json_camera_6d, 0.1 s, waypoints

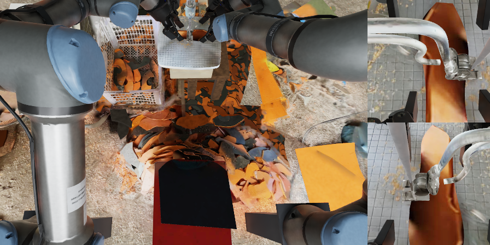R 67 -360 926, -62 27 73, 0 -94 35, 87. L -12 -358 922, 55 31 78, -2 93 -35, 59. Camera 758, 1 -35 -94
{"right": {"position": [0.067, -0.360, 0.926], "rotation": [-0.781, -0.215, -0.587, -0.002, -0.938, 0.346], "gripper": 0.087}, "left": {"position": [-0.012, -0.358, 0.922], "rotation": [0.835, -0.179, -0.520, -0.021, 0.935, -0.355], "gripper": 0.059}}

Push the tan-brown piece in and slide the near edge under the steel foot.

{"right": {"position": [0.067, -0.360, 0.926], "rotation": [-0.787, -0.215, -0.579, -0.002, -0.936, 0.351], "gripper": 0.087}, "left": {"position": [-0.012, -0.360, 0.917], "rotation": [0.831, -0.181, -0.527, -0.020, 0.936, -0.353], "gripper": 0.059}}
